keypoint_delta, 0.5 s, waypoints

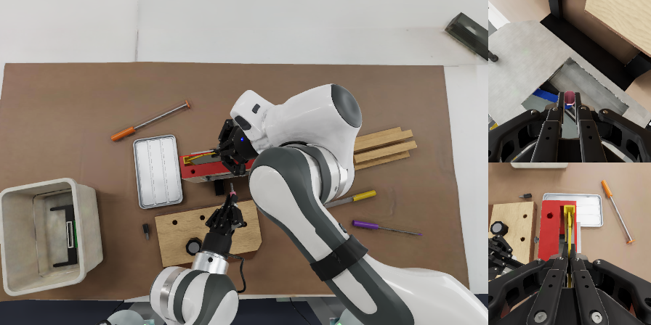R -50 618 105, -60 79 -8, -16 -3 99, 4. L -17 746 -6, 27 42 87, -72 68 -11, 15. Camera 885, 2 99 13, 100 -3 0

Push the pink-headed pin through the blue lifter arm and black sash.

R500500500499500505501500496 L502503530515484503491503499
